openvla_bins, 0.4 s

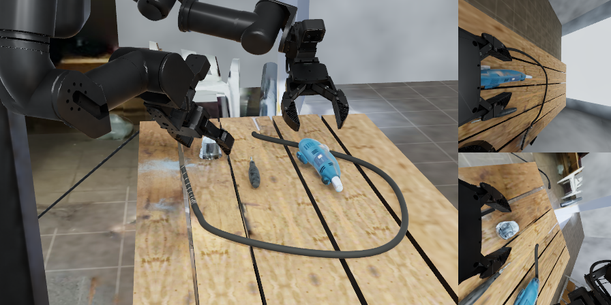R -43 -12 1459, 35 43 83, 87 17 -46, 94. L 191 -54 1350, 12 84 -53, -99 6 -14, 86. Camera 547, -1 -93 -37

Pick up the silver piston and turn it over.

128 128 129 129 127 127 113 128 127 128 125 129 126 210
